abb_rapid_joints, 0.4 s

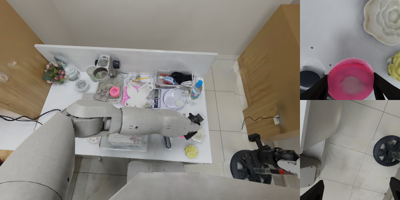R joints -10 -88 77 112 -79 -20 -18, 204 -452 135, 15 4 -99, 29 -96 1, 89. L joints 46 14 -103 -85 96 48 -46, 339 -138 86, 7 -8 -99, -81 -58 -1, 58. Torso joints -87. Base. Head 0 66. Camera 160 60 936, 40 0 -92, 1 -100 1
T_ROB_R: MoveAbsJ [-9.7,-87.5,76.5,112.0,-79.4,-19.6,-18.4], vmax, fine, tool0;
T_ROB_R: g_MoveTo 88.7;
T_ROB_L: MoveAbsJ [46.1,13.8,-103.4,-84.5,95.7,48.2,-45.7], vmax, fine, tool0;
T_ROB_L: g_MoveTo 58.0;
Set_torso [-87.5];
Set_base [0.0,0.0,0.0];
Set_head [0.0,66.3];

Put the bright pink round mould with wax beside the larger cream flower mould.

T_ROB_R: g_MoveTo 89.7;
T_ROB_L: MoveAbsJ [42.9,12.4,-102.7,-79.4,89.9,48.1,-41.2], vmax, fine, tool0;
T_ROB_L: g_MoveTo 17.6;
